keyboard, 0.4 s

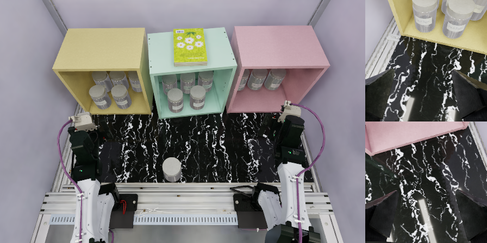R 378 791 414, 23 52 82, 96 0 -27, 86. L -371 781 410, -24 27 93, 97 1 25, 86. Camera 974, -1 87 49, 100 1 0

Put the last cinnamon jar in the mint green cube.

-
